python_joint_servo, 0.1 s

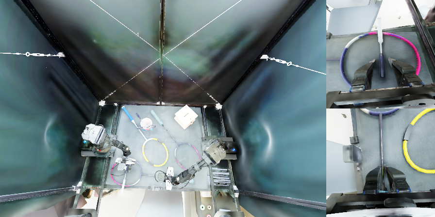R joints 38 26 17 -50 31 85, -238 -36 15, 6 54 -84, 99 -11 0, 7. L joints -12 9 59 -75 45 148, -194 264 13, -70 5 -71, 7 100 1, 38. Camera -234 -14 1242, 45 -1 -89, 2 -100 2
right.servo_j([0.656, 0.447, 0.295, -0.870, 0.545, 1.481])
right.gripper.move(0.007)
left.servo_j([-0.216, 0.163, 1.024, -1.314, 0.788, 2.578])
left.gripper.move(0.038)

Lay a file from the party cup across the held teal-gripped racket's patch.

right.gripper.move(0.000)
left.servo_j([-0.380, 0.059, 0.985, -1.056, 0.620, 2.179])
